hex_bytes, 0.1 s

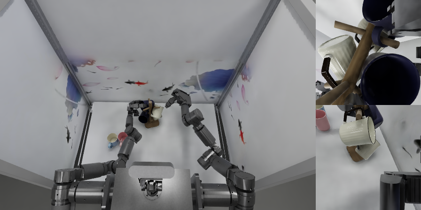R 114 1111 738, -64 77 0, -52 -43 -74, 124, tips -62 -27 152, -103 -169 146, -78 -190 142, -6 -90 64. L -107 1210 765, 97 -3 24, -12 80 59, 103, tips -62 59 143, -83 173 130, -63 202 126, -11 105 32. Camera 1418, 1 84 54, 100 -1 0

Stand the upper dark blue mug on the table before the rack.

80080080080080080000080080080080080080080080080080080080080D80380E800800800314800800800800800800800800800800800800
